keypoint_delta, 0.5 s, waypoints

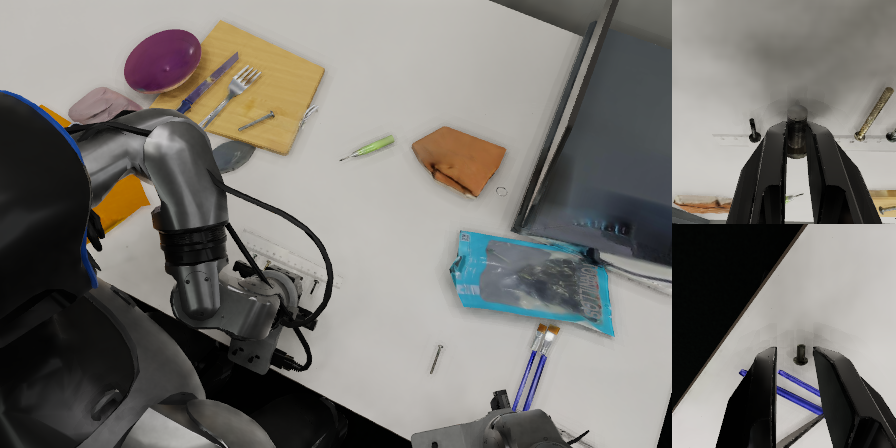R 170 737 2, -1 100 -1, -19 1 98, 20. L -58 740 189, 16 91 37, -91 -1 41, 9. Camera 756, 0 94 35, 100 0 0

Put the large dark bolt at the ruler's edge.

R504506493500500500502501492 L500500500507500497493500503
